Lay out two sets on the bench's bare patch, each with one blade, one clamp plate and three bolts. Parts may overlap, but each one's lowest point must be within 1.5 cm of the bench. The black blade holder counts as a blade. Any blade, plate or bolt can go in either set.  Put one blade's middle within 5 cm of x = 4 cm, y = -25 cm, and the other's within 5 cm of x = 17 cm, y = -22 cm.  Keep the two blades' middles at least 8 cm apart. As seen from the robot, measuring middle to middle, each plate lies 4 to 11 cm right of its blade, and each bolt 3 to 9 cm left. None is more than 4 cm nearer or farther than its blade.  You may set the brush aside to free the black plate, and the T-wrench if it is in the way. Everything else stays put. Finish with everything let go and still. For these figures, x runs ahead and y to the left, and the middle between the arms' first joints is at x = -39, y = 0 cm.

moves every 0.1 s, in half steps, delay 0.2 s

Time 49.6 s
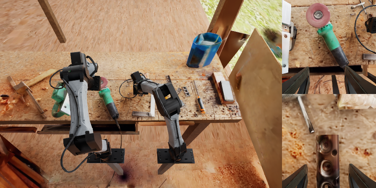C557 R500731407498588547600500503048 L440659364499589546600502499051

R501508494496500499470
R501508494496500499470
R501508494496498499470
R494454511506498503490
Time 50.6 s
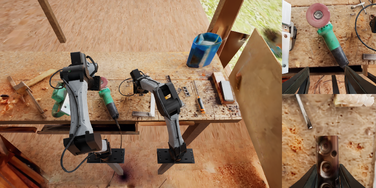C557 R501726405502591541600497503032 L440659364499589546600502499051

R643368585525506508490
R659406581521502505490
R656424575520498503490
R648432575520496503490
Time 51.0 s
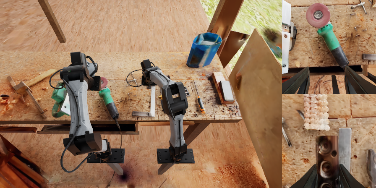C557 R519716413502591541600499497032 L440659364499589546600502499051

R645442581520494503490
R647462583518494501490
R650476580516494500490
R634484573514494498490
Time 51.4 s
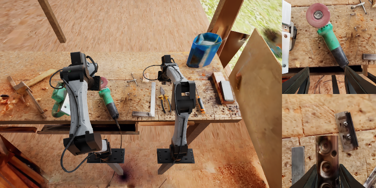C557 R546715422503591542600500492032 L440659364499589546600502499051

R621484569516494498490
R581494555516492498490
R550506542516492498490
R525502534516492498490
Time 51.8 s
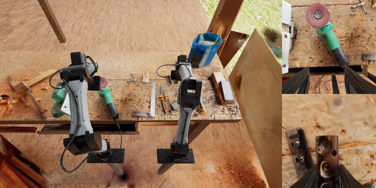C557 R569724430504591541599500489032 L440659364499589546600502499051

R510498524512492498490
R504498513508494499490
R506496511508496499490
R505498509506496499490
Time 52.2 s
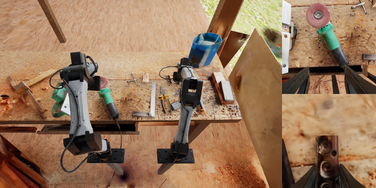C557 R573730433504590544600501491032 L440659364499589546600502499051

R505502505
R504504501502496500521
R504504501502498500521
R504504499500498500518
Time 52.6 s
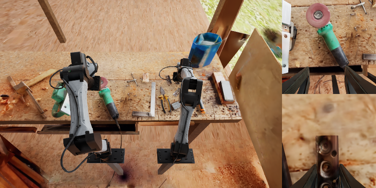C557 R573731435504588546600500491033 L440659364499589546600502499051

R505504495
R505504495
R505504495
R505504495
R507504495
R507504495
R507504495
R509450509506498499500
R510394526512498498500
R512358530515498496482
R514330541523498495482
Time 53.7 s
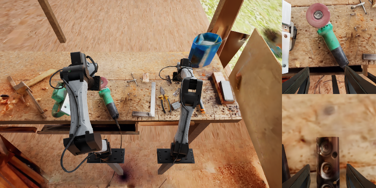C557 R572731434503589546600501492052 L440659364499589546600502499051

R475334516523504497491
R433346486519510497500
R391366459516520498500
R361382444517524497500
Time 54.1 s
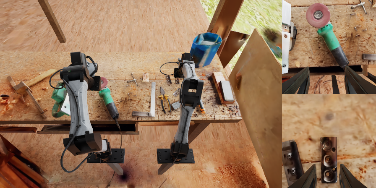C557 R571720434503590543600501491034 L440659364499589546600502499051

R356412435516530498500
R369434433516536498500
R379446433516542498500
R380444437518544499500
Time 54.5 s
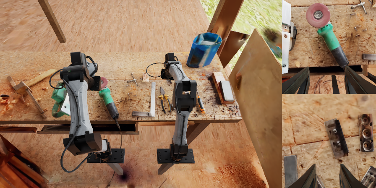C557 R545714423506591541599500486034 L440659364499589546600502499051

R379442443520544499500
R380444441520544501500
R379448443522544501500
R379456447522544503500
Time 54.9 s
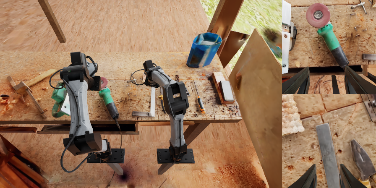C557 R520717409514592537596497473034 L440659364499589546600502499051

R379464457522544503500
R379474469523542506500
R394482480523540506500
R405486483523536508500
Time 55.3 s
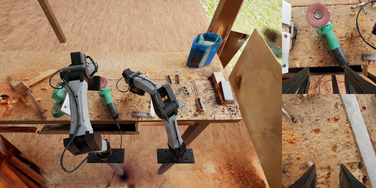C557 R498719395522591534591493459034 L440659364499589546600502499051

R428486497523530508500
R443488503521524507500
R466482513519518507500
R479476521519512507500
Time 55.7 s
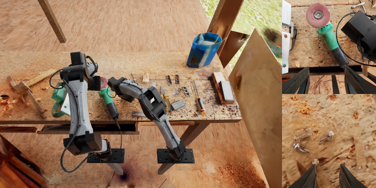C557 R484725387528590532585493447034 L440659364499589546600502499051

R486464524517508507500
R490460525515504506500
R488458524515502506500
R488460524514500504500
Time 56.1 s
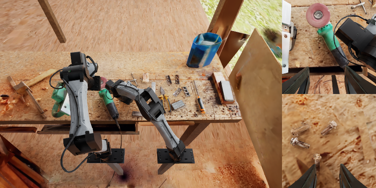C557 R482728386530590532581493442034 L440659364499589546600502499051

R488458524514500504500
R488458524514500504500
R491464521514500504500
R494472513510500504500
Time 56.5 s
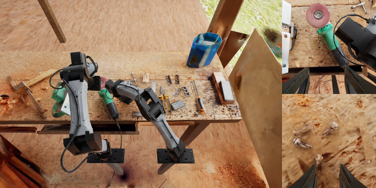C557 R481727387529590533581495442034 L440659364499589546600502499051

R497478508506500503500
R495480505505500505500
R495482503
R498484502
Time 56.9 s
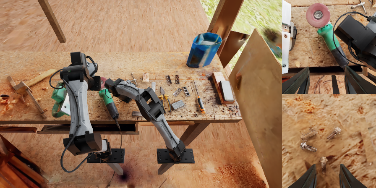C557 R481726389530589536581496442034 L440659364499589546600502499051

R498484500
R500486500
R500494498
hold
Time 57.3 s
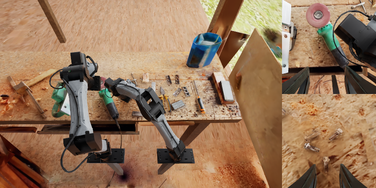C557 R480724389528588537581499442034 L440659364499589546600502499051

R503506496
R503506496
R503506496
R503506496
R503506496
R503506496
R503504496
R503504496
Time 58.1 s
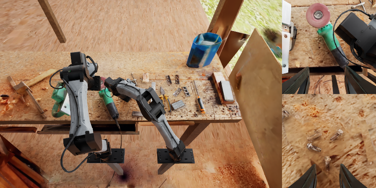C557 R480723389527588538581500442034 L440659364499589546600502499051

hold
hold
hold
hold
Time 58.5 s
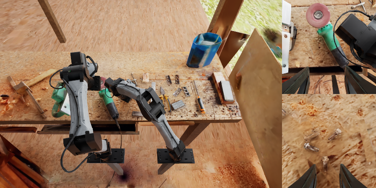C557 R481724389528588537581499442034 L440659364499589546600502499051

R492510497500504500500
R489522492500510500500
R489532494500508500500
R492540499498506500500
R500550500496504497500
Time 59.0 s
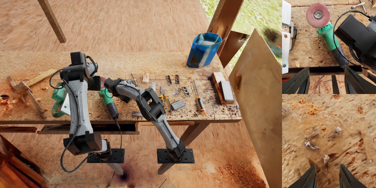C557 R480724388528588538580500440034 L440659364499589546600502499051

R502558500495502495500
R507566495493502493500
R509570493491502491500
R511564492491502491500
